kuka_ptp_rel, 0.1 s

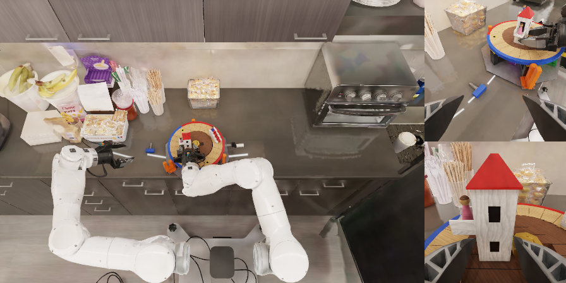R joints -162 105 137 -86 140 -35 -60, 545 157 108, 93 15 -33, 16 -99 -1, 46. L joints -26 -6 30 -70 -59 12 -70, 468 423 173, 49 -62 -61, -79 -62 -1, 77. Camera -111 26 1234, 51 1 -86, 1 -100 -1

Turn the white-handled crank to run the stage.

R: PTP_REL {A1 1.55, A2 -0.25, A3 0.58, A4 -2.88, A5 0.04, A6 -1.16, A7 -1.74}
R: GRIP(46.0)
L: GRIP(77.6)
